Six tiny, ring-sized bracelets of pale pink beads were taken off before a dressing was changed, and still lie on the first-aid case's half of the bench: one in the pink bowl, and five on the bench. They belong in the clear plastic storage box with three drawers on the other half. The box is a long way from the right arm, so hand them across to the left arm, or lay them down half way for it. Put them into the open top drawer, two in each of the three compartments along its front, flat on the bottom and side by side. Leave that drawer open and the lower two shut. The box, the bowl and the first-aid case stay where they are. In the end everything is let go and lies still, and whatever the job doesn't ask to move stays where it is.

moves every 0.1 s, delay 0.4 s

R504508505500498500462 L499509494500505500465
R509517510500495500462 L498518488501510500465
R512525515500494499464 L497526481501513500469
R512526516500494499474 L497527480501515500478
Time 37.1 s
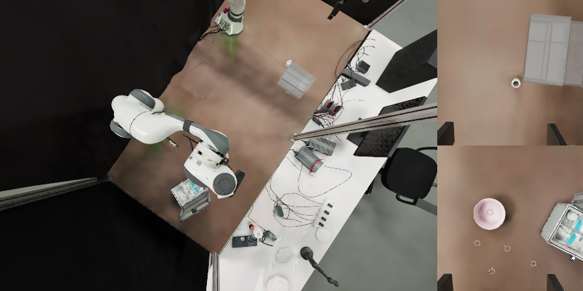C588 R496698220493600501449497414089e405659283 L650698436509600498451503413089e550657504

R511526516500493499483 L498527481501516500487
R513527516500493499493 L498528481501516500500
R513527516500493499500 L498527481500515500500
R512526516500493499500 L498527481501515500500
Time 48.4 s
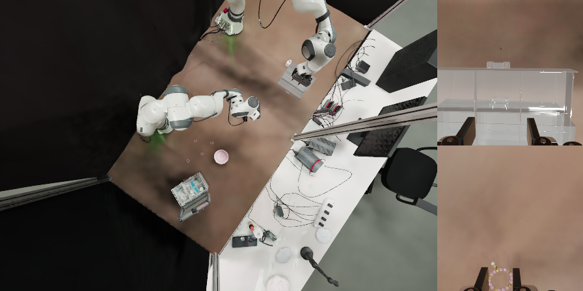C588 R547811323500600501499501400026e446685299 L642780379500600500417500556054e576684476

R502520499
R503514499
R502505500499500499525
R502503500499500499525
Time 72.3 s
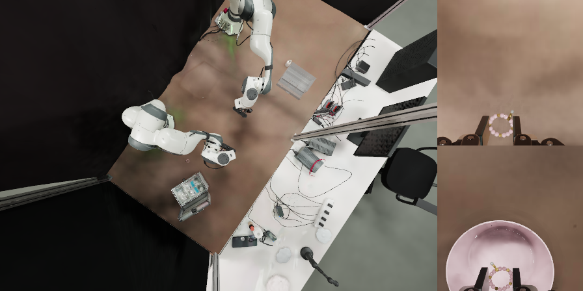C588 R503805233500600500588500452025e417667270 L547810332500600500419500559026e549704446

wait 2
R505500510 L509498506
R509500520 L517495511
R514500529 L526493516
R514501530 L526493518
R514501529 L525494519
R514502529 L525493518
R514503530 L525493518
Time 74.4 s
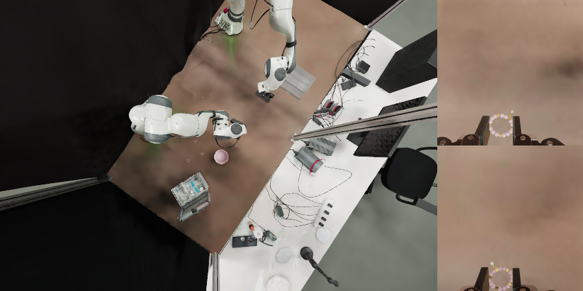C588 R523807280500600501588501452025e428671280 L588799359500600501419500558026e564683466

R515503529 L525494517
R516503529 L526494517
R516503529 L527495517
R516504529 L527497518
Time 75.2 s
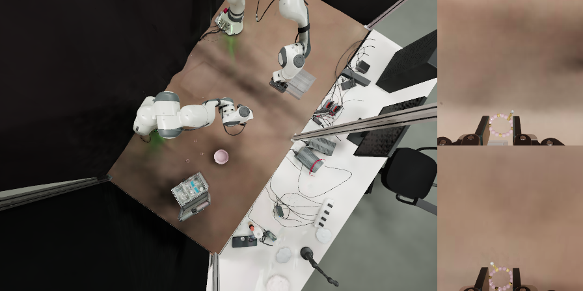C588 R535809307499600501588501452025e438677287 L611794375500600501418499557026e569678476

R515504529 L526500517
R515509527 L521503514
R516512527 L517507510
R511520516 L508515504
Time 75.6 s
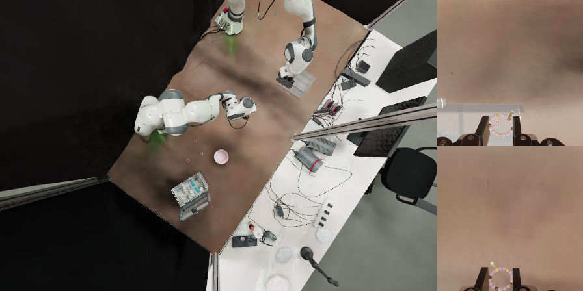C588 R541810321499600501588501452025e443682291 L622793383499600501417499556026e572677480

R506524506 L504521500
R503521499 L502520499
R503515499 L503516499
R502506500499500499526 L502511500
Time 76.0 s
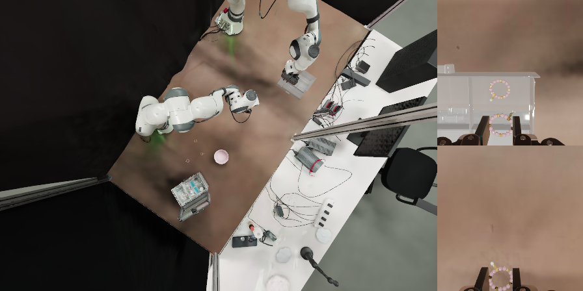C588 R545814332499600501588501452025e448688295 L629796389499600501417499556026e574678481

R502503500499500499526 L501510499
R501502499499500499526 L501507499500500499514
R501502499499500500518 L502504499500500499508
R501497499499500500509 L502501499500499499508
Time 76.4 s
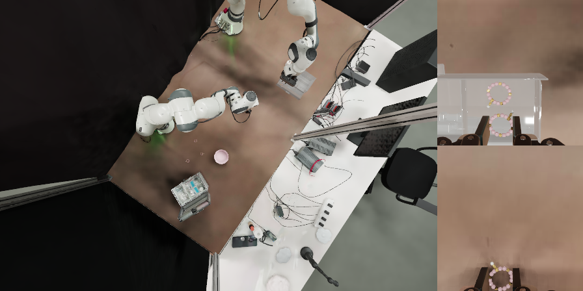C588 R546821332499600501588501452025e451692296 L630803389499600501418499557026e576681480

R501492500 L502501499
R500482500 L501496498
R499475500 L501491499
R498476500 L501480500
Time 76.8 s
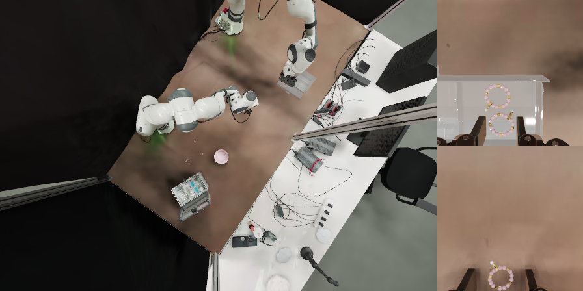C588 R546821332499600500588501452051e451691296 L630804389499600500417499556033e577681480

R498481500 L500473500
R499493500 L499477500
L499487500
L499495500
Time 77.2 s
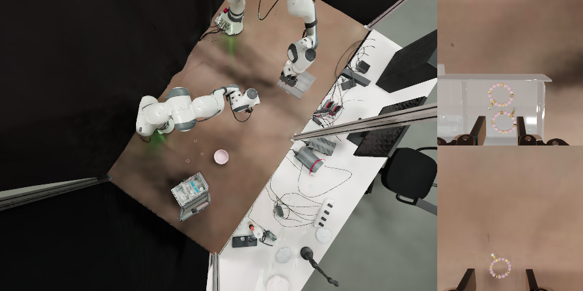C588 R546811332500600499588500452051e449688296 L630801389500600500417500556033e576680480

L500494500
L500491500
L500491500
L499493499
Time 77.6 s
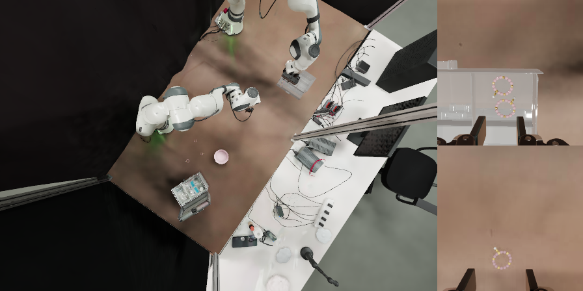C588 R546809331499600499588500452051e447686296 L630794389500600501417500556033e574677482

L500496499
L500498500
hold
hold
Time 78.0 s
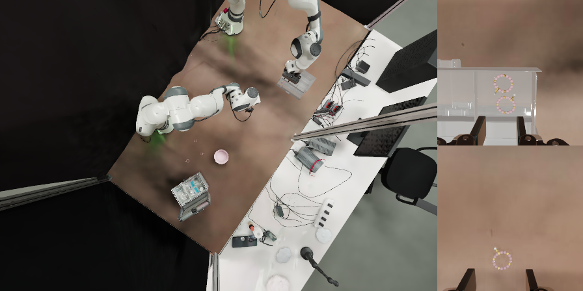C588 R546809332499600500588500452051e447686296 L630791389500600501417500556033e573676483

hold
hold
hold
hold
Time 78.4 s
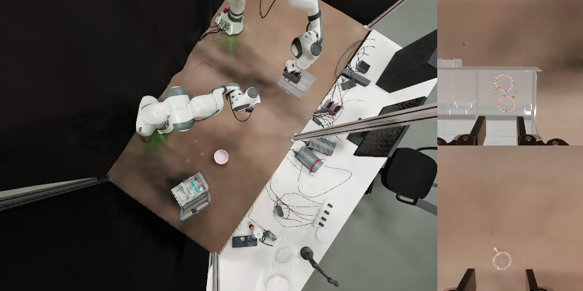C588 R546809332500600500588500452051e447686296 L630790389500600500417499556033e573676482

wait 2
R491500494500504500500 L491501494500500500521
R482500489500507500500 L482502488500501500521
R473499483500508499500 L475503483500501499518
R471498482500509499500 L475504482500500499509
R470499481500510500500 L475505483
R471500481500510500500 L475505482
R471500482500510499500 L475506481
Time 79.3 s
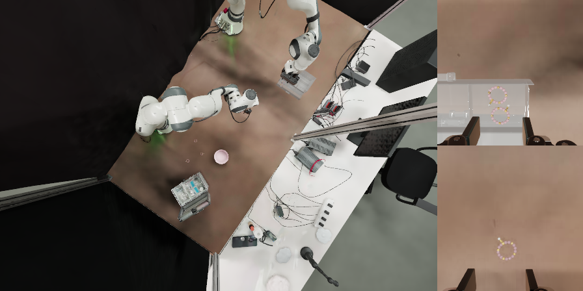C588 R540809328499600500584500445051e444682294 L623791384499600500418499557054e572676481

R470499482500510499500 L475506481
R470499482500510500500 L476506481
R471499481500510500500 L476506481500501499500
R472500482500510499500 L476507481
